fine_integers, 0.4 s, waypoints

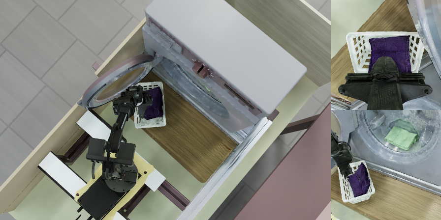R 202 108 106, 15 -13 -98, 67 75 0, 0. Camera 113 -65 1412, 9 8 -99, 69 -72 0
20166,10788,10561,10519,27564,-1010,0

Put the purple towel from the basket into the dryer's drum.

21406,10840,4157,8474,28182,-562,2600
